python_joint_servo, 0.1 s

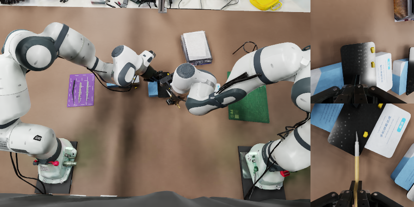R joints 29 19 29 -133 -20 150 40, 273 -78 65, 3 1 -100, 52 -85 1, 7. L joints -6 42 -42 -125 -10 180 -25, 409 12 45, 1 -57 -82, 0 -83 57, 1. Camera -150 25 1118, 36 1 -93, 3 -100 0
right.servo_j([0.504, 0.333, 0.498, -2.318, -0.341, 2.612, 0.696])
right.gripper.move(0.007)
left.servo_j([-0.104, 0.738, -0.738, -2.174, -0.168, 3.147, -0.435])
left.gripper.move(0.001)

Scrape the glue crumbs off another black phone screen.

right.servo_j([0.509, 0.358, 0.483, -2.303, -0.360, 2.619, 0.701])
right.gripper.move(0.000)
left.servo_j([-0.099, 0.763, -0.743, -2.165, -0.165, 3.147, -0.429])
left.gripper.move(0.000)
